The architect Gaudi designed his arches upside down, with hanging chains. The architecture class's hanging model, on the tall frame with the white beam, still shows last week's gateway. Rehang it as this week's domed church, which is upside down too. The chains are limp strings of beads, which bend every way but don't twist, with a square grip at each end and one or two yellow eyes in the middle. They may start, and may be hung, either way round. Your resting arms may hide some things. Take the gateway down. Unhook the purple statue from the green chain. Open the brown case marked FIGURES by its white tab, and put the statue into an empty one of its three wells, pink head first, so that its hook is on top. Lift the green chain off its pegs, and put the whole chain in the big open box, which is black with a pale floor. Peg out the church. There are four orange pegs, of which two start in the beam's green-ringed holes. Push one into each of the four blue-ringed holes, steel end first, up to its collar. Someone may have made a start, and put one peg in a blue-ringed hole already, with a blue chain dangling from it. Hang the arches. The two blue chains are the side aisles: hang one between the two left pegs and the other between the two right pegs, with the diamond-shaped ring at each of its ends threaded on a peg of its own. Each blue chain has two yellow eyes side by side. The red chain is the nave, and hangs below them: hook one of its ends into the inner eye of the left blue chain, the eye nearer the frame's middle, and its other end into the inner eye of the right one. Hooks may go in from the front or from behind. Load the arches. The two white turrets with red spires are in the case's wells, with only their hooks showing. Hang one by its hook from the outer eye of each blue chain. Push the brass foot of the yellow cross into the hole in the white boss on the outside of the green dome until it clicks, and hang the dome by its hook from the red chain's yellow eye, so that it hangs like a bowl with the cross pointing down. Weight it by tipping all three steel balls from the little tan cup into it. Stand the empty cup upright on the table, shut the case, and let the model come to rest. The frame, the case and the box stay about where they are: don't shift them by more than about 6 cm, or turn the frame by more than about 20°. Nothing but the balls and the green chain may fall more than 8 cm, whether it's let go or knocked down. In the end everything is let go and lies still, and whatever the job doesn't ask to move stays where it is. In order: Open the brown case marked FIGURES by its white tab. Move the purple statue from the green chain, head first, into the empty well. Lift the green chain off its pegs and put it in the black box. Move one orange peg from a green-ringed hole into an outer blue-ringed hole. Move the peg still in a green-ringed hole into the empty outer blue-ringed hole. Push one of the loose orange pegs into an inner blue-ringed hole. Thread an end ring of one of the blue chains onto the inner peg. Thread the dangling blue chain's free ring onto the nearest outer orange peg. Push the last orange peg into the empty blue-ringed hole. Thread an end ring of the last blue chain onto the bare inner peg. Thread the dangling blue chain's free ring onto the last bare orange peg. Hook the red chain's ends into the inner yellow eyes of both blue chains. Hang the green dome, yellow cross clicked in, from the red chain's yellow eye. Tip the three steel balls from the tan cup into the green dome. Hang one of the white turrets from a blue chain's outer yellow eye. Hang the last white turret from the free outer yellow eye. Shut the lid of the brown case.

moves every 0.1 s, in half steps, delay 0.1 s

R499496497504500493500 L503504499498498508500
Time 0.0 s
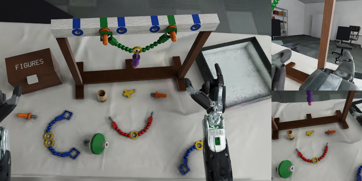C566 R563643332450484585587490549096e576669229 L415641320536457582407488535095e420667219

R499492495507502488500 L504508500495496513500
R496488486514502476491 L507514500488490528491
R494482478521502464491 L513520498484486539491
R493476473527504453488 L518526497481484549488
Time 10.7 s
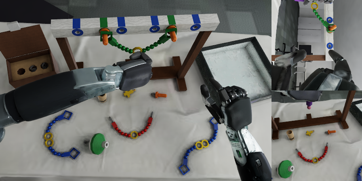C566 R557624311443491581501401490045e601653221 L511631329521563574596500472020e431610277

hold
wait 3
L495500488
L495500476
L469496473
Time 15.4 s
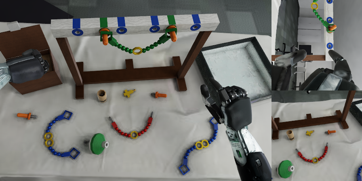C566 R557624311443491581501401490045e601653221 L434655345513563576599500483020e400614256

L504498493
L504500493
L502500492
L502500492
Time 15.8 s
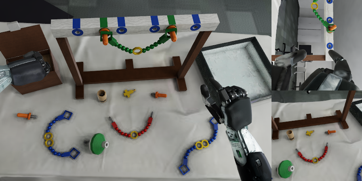C566 R557624311443491581501401490045e601653221 L435655343513563577599500483020e399614255

L502498492
L502498492499498497490
L502498492
L503500490
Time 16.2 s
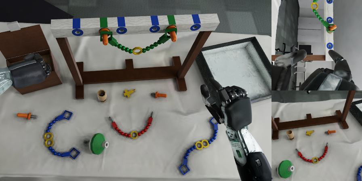C566 R557624311443491581501401490045e601653221 L435655342513563577599499484020e398614254

L506502490
L506502490
L506500490
L506502490
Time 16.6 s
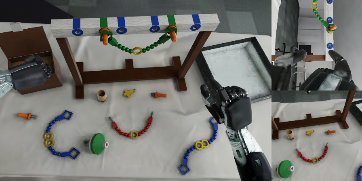C566 R557624311443491581501401490045e601653221 L436656340512563577599499485020e397614253

L500500500
L500500500
hold
hold
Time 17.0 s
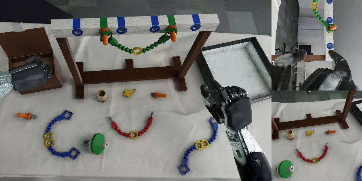C566 R557624311443491581501401490045e601653221 L436656339513563577599499484020e397613253

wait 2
L498494508
L495488516
L486490531500500493490
L481494540499500486490
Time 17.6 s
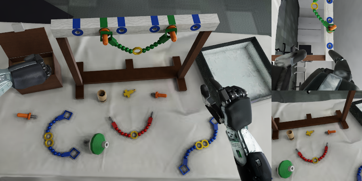C566 R557624311443491581501401490045e601653221 L436655341514563576599498484020e398614254

L483496534498498487490
L489496524498498492490
L494498510
L497500505
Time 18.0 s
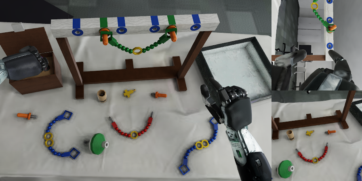C566 R557624311443491581501401490045e601653221 L433654347519563575598490484020e401615257

hold
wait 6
L498492496
L501484491
L497480489501494498490
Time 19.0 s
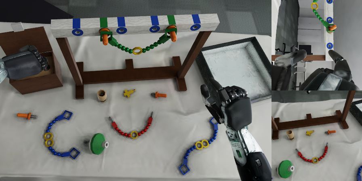C566 R557624311443491581501401490045e601653221 L433653346518563575598490485020e400615257

L493482489501488498490
L484490491500476500490
L480496495500466500490
L477498496500464500490
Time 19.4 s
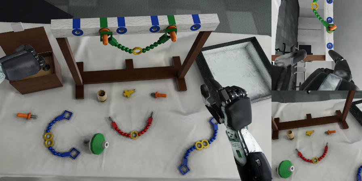C566 R557624311443491581501401490045e601653221 L431651345508563577599490499020e398614254

L477498496500466500490
L477498496500466500490
L479498497500464500490
L479496497501464498490
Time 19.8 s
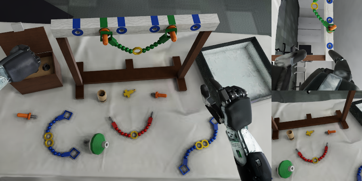C566 R557624311443491581501401490045e601653221 L425651345483563576595490530020e397614252

L479496497501464498490
L479498497500464500490
L480498498500466500490
L482500499501466498490
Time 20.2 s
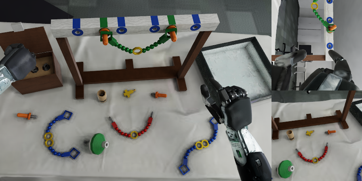C566 R557624311443491581501401490045e601653221 L420650344465563569585490552020e397615252

L482500499501466498490
L480508498500478500490
L476514498500488500490
L478516499500494500490
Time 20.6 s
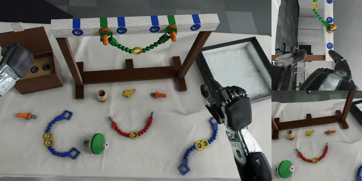C566 R557624311443491581501401490045e601653221 L416651344452563561573489567020e397617253

L484514500
L493508500
hold
hold
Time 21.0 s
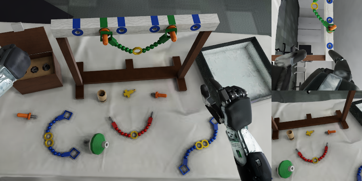C566 R557624311443491581501401490045e601653221 L413653344451563560572489569020e397617252

hold
L500504500
L498508499
L499510497
L499508497
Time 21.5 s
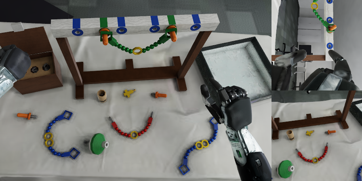C566 R557624311443491581501401490045e601653221 L413654344451563561572489569020e397618252

L500508500
L500510500
L500512500
L500512500
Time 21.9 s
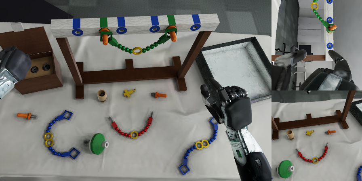C566 R557624311443491581501401490045e601653221 L413656343451563561572489569020e397618252

L500506500
L501506498
L500510500
L500512500
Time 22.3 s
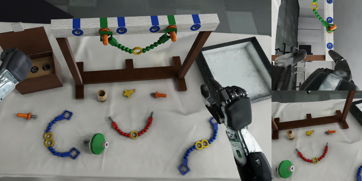C566 R557624311443491581501401490045e601653221 L413657344451563561572489569020e398619253

L500510500
L501506498
L501508498
L500510500
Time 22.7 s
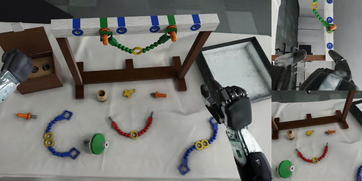C566 R557624311443491581501401490045e601653221 L413659343451563561572489569020e398620253

L500512500
L500510500
L500506500
L500508500
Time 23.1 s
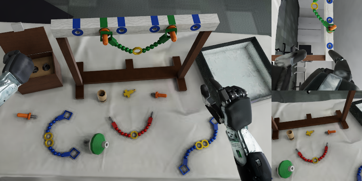C566 R557624311443491581501401490045e601653221 L413661344451563561572489569020e398621253

L500510500
L501512498
L501508498
L500500500
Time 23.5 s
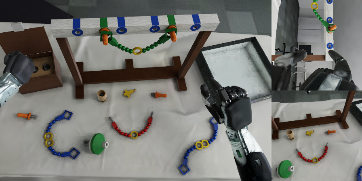C566 R557624311443491581501401490045e601653221 L413662344451562561572489569020e399621253

hold
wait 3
L500506500
L500510500
L500510500502500501514
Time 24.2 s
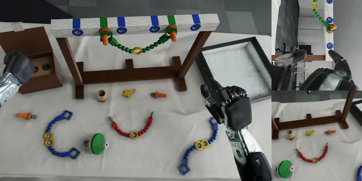C566 R557624311443491581501401490045e601653221 L413662344451563561572489569020e399621253

L501508498500500500514
L502508497498500499510
L503504499
hold
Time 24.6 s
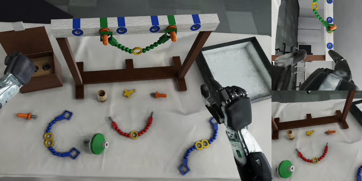C566 R557624311443491581501401490045e601653221 L413663344451563561572489569023e399622253

hold
hold
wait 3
R494496503500504493500 L501490498
R485494505501510487500 L503478495
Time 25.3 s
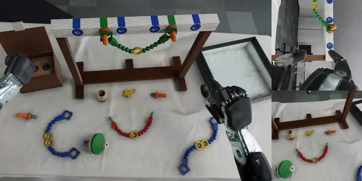C566 R556624312444493582499400490044e601653222 L413663344451563561572489569023e398621253

R467486513503518474495 L504452493
R451480520505524464495 L505434491
R437470526508528454495 L518430489507502500500
R430468529508532447500 L531436486511506497500
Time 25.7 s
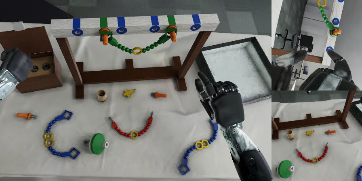C566 R549621315457502590476404490040e601650228 L415653342452563561572489569023e397618252

R426464529510534443500 L562444481523514492500
R424462528510534443500 L587446477536520491500
R429464531509532448494 L599454472538524490500
R436468535510532450494 L600454470539524488500
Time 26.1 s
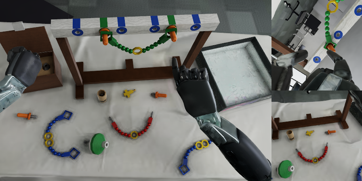C566 R535615322486510599436423498036e599643245 L429642338463551577578472556023e395615250

R457482547505518471500 L603454470537524489500
R475490559502502492500 L607456472537524489500
R493500556 L607456472537522489500
R497502545 L607458472535522488500
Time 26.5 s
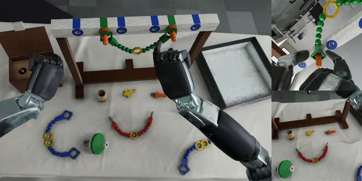C566 R527612333498508600424436504032e592637258 L451631333480528594582452531023e397618252

R499502530 L607456472532522489500e535536532
R500500521 L607456472532522489500e540538535
R500500512500500500491 L607456472535522488500
R500500504500500500491 L608456470534522490500
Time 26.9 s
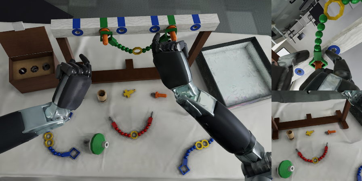C566 R527613338498508600424436504029e589637260 L473622327497503600581441504023e404624258

R500500500500500500488 L592462484529520489500
R500500500500500500492 L578464497526516492500
R500500500500500500489 L548476525514508496500
R500500500500500500491 L521484547e534512517
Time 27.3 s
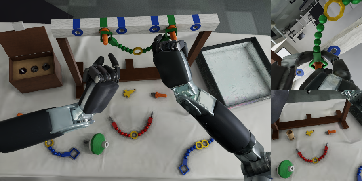C566 R527613339498508600424436504013e589637261 L491614325510483598576438482023e415628266

R500500500500500500492 L505488547e525510510
R500500500500500500492 L503492539
L503492527
L501494519
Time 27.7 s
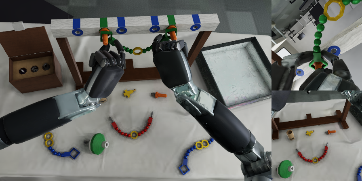C566 R527613339498508600424436504013e589637261 L493612334510482598576438481023e420629269

L499496509500500500492
L499498502500500500492
hold
hold
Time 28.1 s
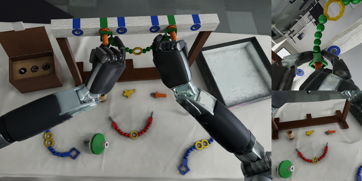C566 R527613339498508600424436504013e589637261 L493612335510483598576438481022e421628269

hold
hold
L500498500501500498492
L500498500501500498492
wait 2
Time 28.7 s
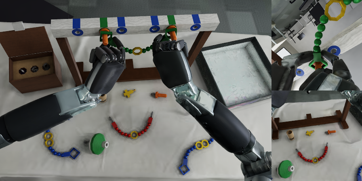C566 R527613339498508600424436504013e589637261 L493612335510482598576437481014e421628269

hold
hold
L500500500500500500490
L500500500500500500490
L500500500500500500492
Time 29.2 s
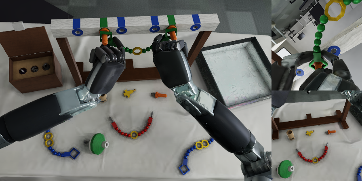C566 R527613339498508600424436504013e589637261 L493611335510482598575437481013e421628269

L500500500500500500492
L500500500500500500492
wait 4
R504496498 L499496497
R505490496 L496492495
R507490481 L498490480
R506492466 L500492468
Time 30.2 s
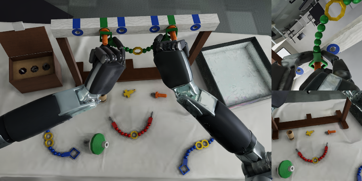C566 R527611337498508600424436503013e590637260 L493611334510482598575437480013e420628269

R506494462 L504494461
R508494463 L504496461
R508494463 L503494463
R507494465 L503496463
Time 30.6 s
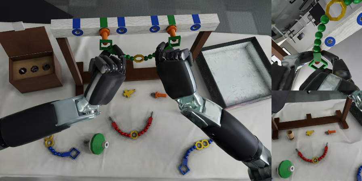C566 R528610329498508600424436503013e594636257 L494608326510482598575437481013e418628268

R504496472 L501498470
R504496481 L500498479
R502498492 L501500491e500512496
Le502512497
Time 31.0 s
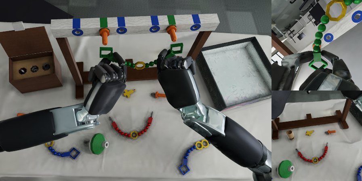C566 R528609325498508600424436503013e596636255 L494608321510482598575437481013e417628267

hold
hold
hold
R505496499 L503508499
R506494497 L505518499
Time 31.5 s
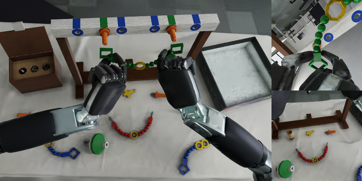C566 R529609324498508600424436503013e596636255 L495608321510482598575437481013e418630267

R509486496 L514542496
R513480494 L519560495
R514474492 L522568494e521550487
R514474492 L522568494e523554484
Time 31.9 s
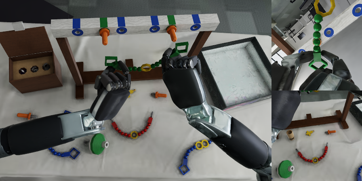C566 R531606323498508600424436504013e597635254 L498617320510481598575437480013e420634266

R511478493 L516560496
R510482494 L514548496
R510484499 L507536500
R509482501 L501530503
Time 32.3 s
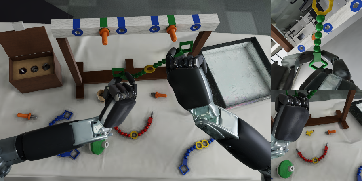C566 R532603322497509600423436504013e599633254 L502626318511480597574437478013e424641264

R509484501 L497524505495496504520
R509484501505504503492 L494520506495496504520e500512493
R509484501505504503492 L494518506496496502514e500510493
R504492500 L495510504
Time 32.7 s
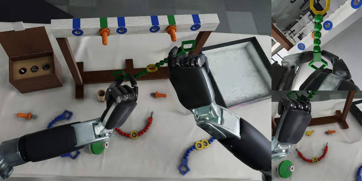C566 R533602322498509600423436504013e599633253 L502628318511481598575437479021e425643264

R503492502 L496508502
R503492502 L496508502
R503492502 L496508502
R502492501 L496508502496498502530
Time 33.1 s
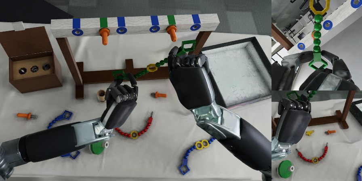C566 R533602322498509600424436504013e599633253 L502628319511481598575437479022e425643263

R503492499 L496508502496498502530
L497504501499500502515
L497502501500500500505
hold
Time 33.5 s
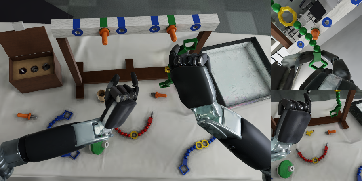C566 R534601322499507600424435504013e599633254 L502629319510482598575437481047e425643263

hold
hold
hold
hold
